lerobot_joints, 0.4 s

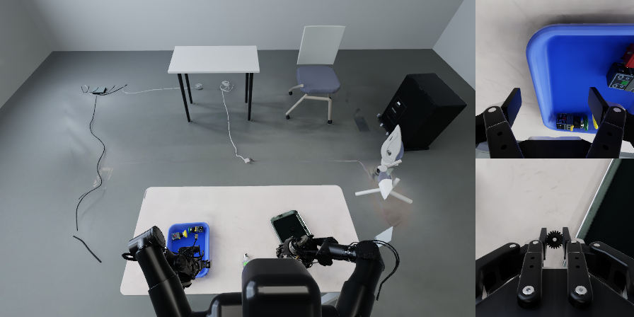R joints 75 -34 -19 93 99 -27 14, 359 -137 59, 26 28 -93, 73 -68 0, 21. L joints -98 29 65 -122 29 33 16, 277 259 83, 39 -7 -92, -5 99 -9, 78. Camera -44 71 1294, 62 1 -78, 2 -100 0
{"right_j1.pos": 75.3, "right_j2.pos": -33.6, "right_j3.pos": -19.4, "right_j4.pos": 93.4, "right_j5.pos": 98.7, "right_j6.pos": -27.0, "right_j7.pos": 13.8, "right_grip.pos": 24, "left_j1.pos": -98.0, "left_j2.pos": 29.3, "left_j3.pos": 65.0, "left_j4.pos": -121.9, "left_j5.pos": 28.7, "left_j6.pos": 33.0, "left_j7.pos": 15.5, "left_grip.pos": 89}

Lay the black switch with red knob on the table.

{"right_j1.pos": 75.0, "right_j2.pos": -24.9, "right_j3.pos": -18.6, "right_j4.pos": 98.5, "right_j5.pos": 106.4, "right_j6.pos": -25.0, "right_j7.pos": 27.7, "right_grip.pos": 1, "left_j1.pos": -98.4, "left_j2.pos": 39.7, "left_j3.pos": 75.3, "left_j4.pos": -119.2, "left_j5.pos": 40.6, "left_j6.pos": 30.5, "left_j7.pos": 10.2, "left_grip.pos": 89}
